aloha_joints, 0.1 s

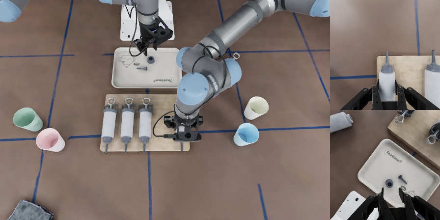R joints 12 -46 98 -98 97 48, 244 13 73, 1 0 -100, 56 -83 0, 50. L joints -41 -143 -62 -104 -117 -57, 593 119 37, 0 1 -100, -6 -100 -1, 44. Camera 861 11 809, -41 6 -91, 6 100 4
[-0.714, -2.487, -1.084, -1.812, -2.041, -0.986, 0.50, 0.202, -0.810, 1.715, -1.710, 1.687, 0.832, 0.57]

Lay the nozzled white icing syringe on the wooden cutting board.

[-0.714, -2.488, -1.077, -1.815, -2.042, -0.987, 0.04, 0.195, -0.816, 1.649, -1.639, 1.683, 0.837, 0.57]
